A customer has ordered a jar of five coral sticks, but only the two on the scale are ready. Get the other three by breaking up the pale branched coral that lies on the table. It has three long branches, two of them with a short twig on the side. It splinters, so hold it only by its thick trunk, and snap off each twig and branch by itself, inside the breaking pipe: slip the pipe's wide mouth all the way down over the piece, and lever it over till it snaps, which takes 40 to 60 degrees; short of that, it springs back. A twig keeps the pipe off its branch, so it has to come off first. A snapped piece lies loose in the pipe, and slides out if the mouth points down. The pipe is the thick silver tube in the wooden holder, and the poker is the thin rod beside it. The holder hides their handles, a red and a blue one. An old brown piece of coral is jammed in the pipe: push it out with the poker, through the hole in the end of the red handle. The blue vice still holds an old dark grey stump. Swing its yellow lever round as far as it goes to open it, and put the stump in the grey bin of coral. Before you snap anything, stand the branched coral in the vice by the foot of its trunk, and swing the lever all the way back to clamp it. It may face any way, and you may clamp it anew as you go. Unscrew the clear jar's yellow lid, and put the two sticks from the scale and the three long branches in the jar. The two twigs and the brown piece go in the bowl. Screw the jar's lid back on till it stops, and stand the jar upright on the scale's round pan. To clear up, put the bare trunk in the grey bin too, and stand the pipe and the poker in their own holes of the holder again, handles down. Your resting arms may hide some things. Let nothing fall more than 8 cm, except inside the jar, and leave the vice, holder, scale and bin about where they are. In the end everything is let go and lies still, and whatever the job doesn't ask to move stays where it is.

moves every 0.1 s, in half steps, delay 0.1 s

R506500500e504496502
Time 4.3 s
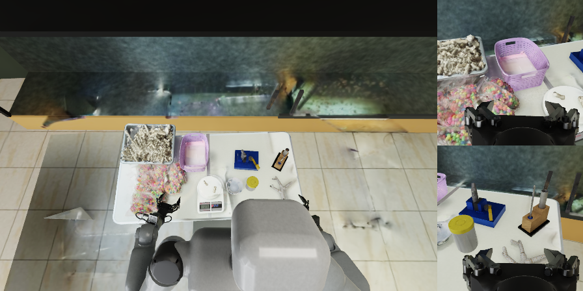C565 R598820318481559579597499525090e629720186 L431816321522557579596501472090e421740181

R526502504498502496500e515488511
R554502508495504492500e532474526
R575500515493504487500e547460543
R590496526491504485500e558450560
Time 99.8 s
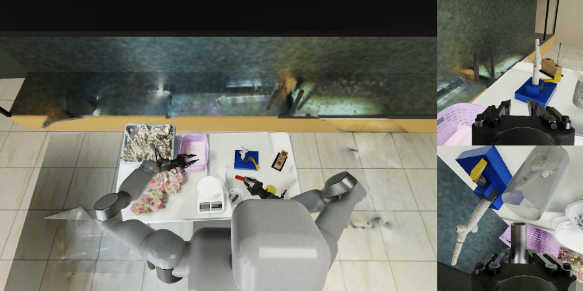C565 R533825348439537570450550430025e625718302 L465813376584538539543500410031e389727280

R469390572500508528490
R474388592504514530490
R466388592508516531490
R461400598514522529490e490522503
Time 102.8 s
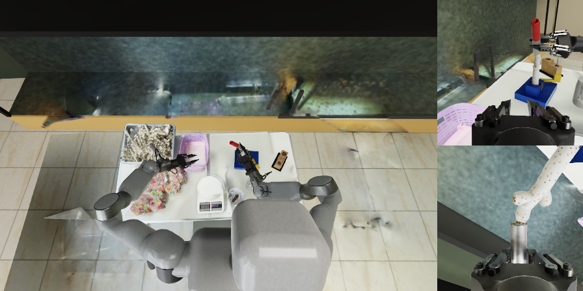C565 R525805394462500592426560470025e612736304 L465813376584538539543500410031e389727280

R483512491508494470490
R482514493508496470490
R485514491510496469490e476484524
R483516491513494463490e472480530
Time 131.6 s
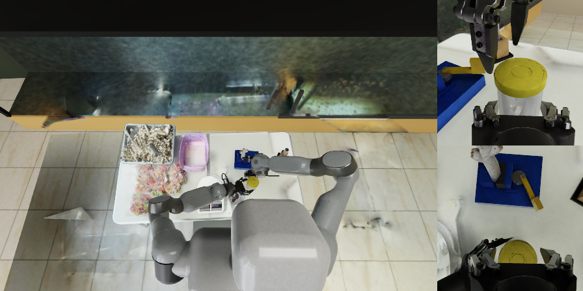C565 R549833353499599513600501502069e613699316 L550853344577555531538500407070e426760287

R519560579536484502460 L444398500504492502490
R521568546520490499460 L414412496504492502490
R516554525512494499466 L404426494504492500490e407458448
R505528512506496500482 L384464494502492500490e416462436
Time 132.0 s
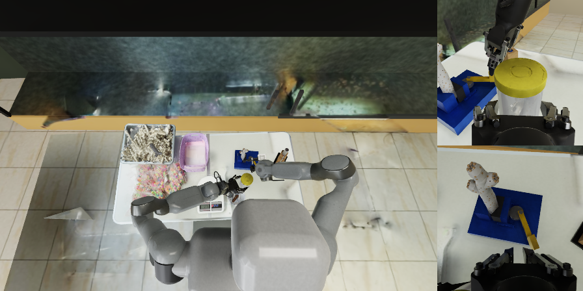C565 R552840367495594534599501511018e615704314 L539838344575556536542502409070e413753285

R504514498 L380488490500492500490
L374510494500492500490
L376518496500492498490
L374528496498490500490
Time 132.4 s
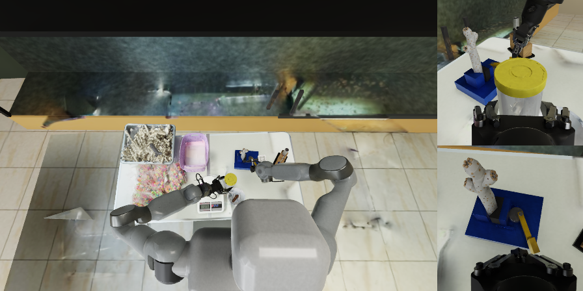C565 R552843369494593537599501513000e614706314 L514834343572556541547503412070e397745273

L370532495498490500490e461472447
L386524496498492498490e471478452
L398522499498492498490
L440526502
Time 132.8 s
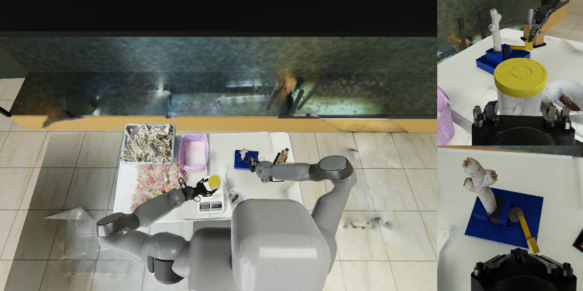C565 R552843369494593537599501513000e614706314 L488839341571554544552500415070e389739263

L468538502
L492536499
L494534500
L494522500
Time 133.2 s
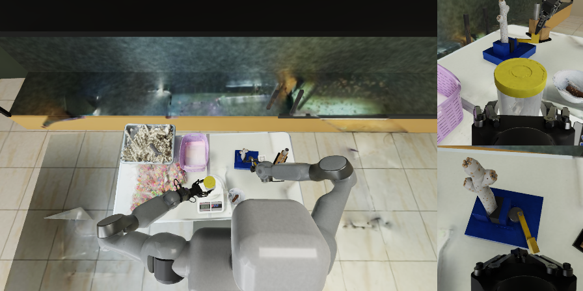C565 R552843369495593537599501513000e614706314 L483844342571554545554500416070e389739262

L496510498
L496502500500500500519
L498502500500500500519
L496502500500500500517
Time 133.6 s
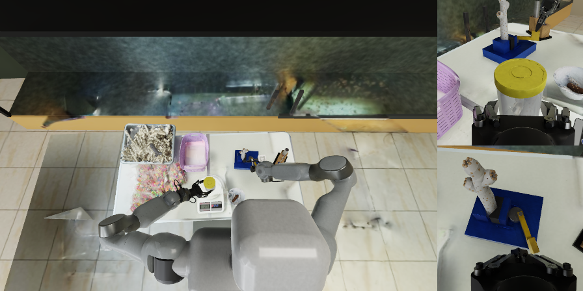C565 R552843369495593537599501513000e614706314 L483846342571554545554500416071e390740263

L496502500500500502505
L496504500
L496502500
L496502502
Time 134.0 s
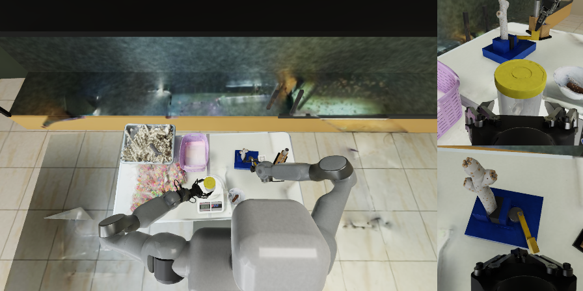C565 R552843369495593537599501513000e614706314 L483846342571554545554500416088e389739262

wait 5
R502500502 L479480489
R504500504 L461460477
R506504506 L450438469
R506508504 L454422465498498498500
R506512502 L484398497492492499500
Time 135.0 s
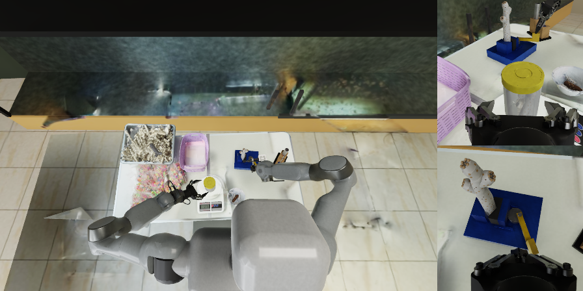C565 R553844370494593536599501513000e614707314 L474838338570555546554501416088e383731259

R502512500 L518382527488486503500
R502512500 L554366558490484501500
R500512500 L562374562488484503500
R502512500 L579394573488484503500e520538531
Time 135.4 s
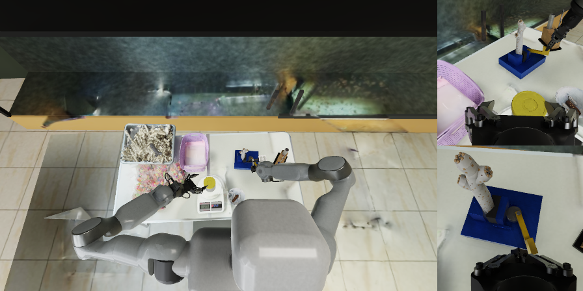C565 R554846370494593536599501513000e613708314 L475817344562563547564495423088e379722257

R502510502 L593410582488484503500e538568555
R502510502 L607460581490490501487
R502510502 L609498583496494502487
R502510500 L601546575498500502482
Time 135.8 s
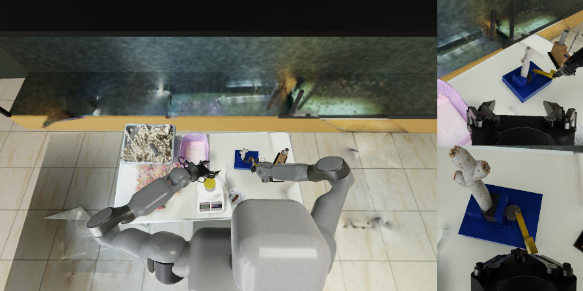C565 R554848370495593536599501513000e613709315 L491804358555569547571491430085e386732267

R502510500 L594568568500506500489e580550588
R500508500 L582590562504512498486e577534579
R500506500 L576594561510518499491
L570594563514528497495
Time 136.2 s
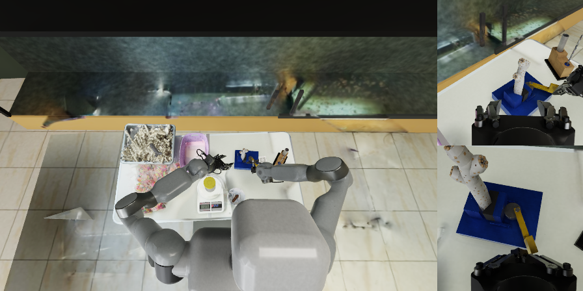C565 R554850370495593536599501513000e612710315 L515817373559567545566492425063e405745286

L570584567521536491500
L550572563516526495500
L535568548508514501500
L534546536504506500500
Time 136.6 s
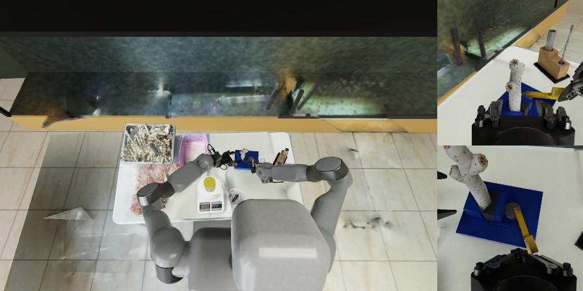C565 R554851370495593536599501513000e612711315 L530832384572558538548499412060e422750298

L528538528
L525532522
L525526518
L511516511
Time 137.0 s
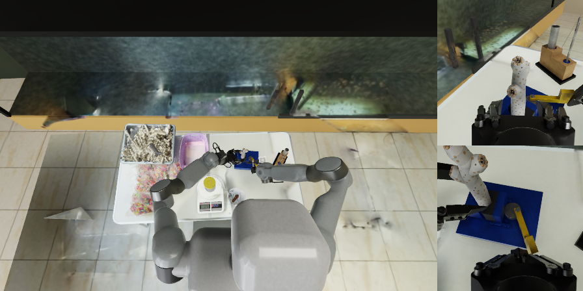C565 R554851370495593536599501513000e612711315 L537839390573558538546500411060e434752302

L502506504
L496502502500500500460
L500500500500502500460
L500500500500502500460
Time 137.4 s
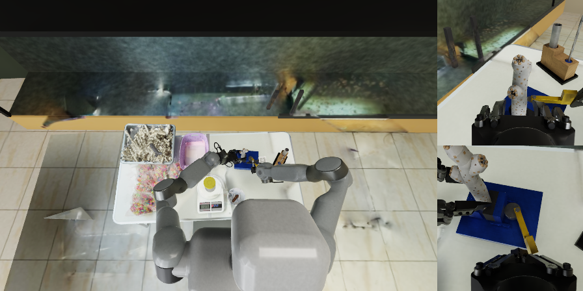C565 R554851370495593536599501513000e612711315 L538840390572558538546500411039e437752303

L500500500502500500470
L500500500502500500474e500506494
L500500500500500500474
L502498500500500498474
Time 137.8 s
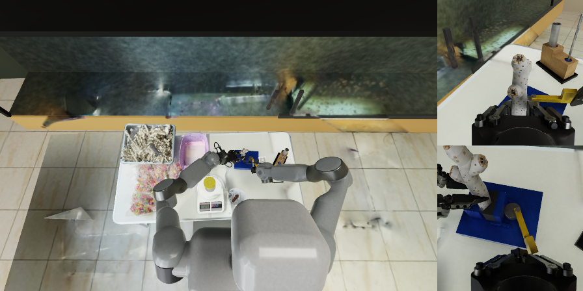C565 R554851370495593536599501513000e612711315 L538840390572558538546500411026e437753303

L502500500
hold
hold
hold
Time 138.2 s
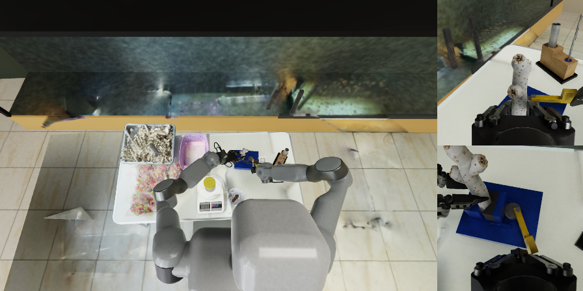C565 R554851370495593536599501513000e612710314 L538840390573557537546500411026e437753302

R525500512
R550500525
R575498545
R578496559
R575494581504504496500
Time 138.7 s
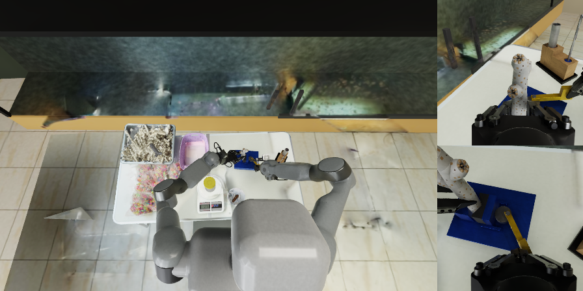C565 R561851374492593535599503515000e614710314 L538840390573557537546500411026e437753302

R558494590504504496500
R524496592
R498496594
R477496579
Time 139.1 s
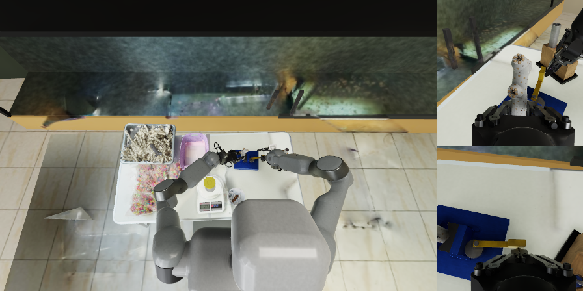C565 R570851391495593536599500513000e611710315 L538840391573557538546500411026e437753302

R468496564
R463498544
R466498534
R477500518
